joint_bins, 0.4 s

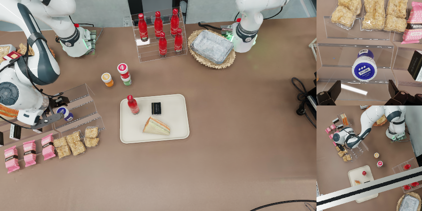R joints -3 8 9 -120 -5 113 -13, 493 35 206, -25 -11 -96, 40 -92 0, 89. Camera 859 542 1054, -38 -3 -92, 4 100 -5

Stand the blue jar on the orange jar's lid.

128 128 128 128 129 128 128 255
